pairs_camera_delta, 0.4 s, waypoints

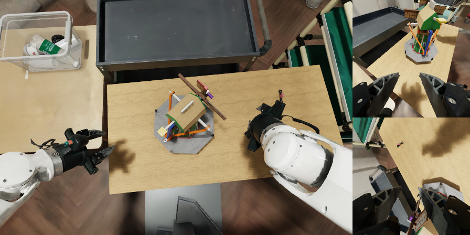R 230 -6 612, 5 -32 95, -41 85 31, 40. L -220 75 642, 56 -21 80, 61 76 -23, 45. Camera 861, 0 -24 -97

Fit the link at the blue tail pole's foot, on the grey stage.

R: position x=+51 y=-16 z=+33 rotation rx=+2.7 ry=-6.4 rz=+13.4 grip=+1 | L: position x=-12 y=+8 z=-6 rotation rx=+3.1 ry=+0.7 rz=+1.4 grip=+1
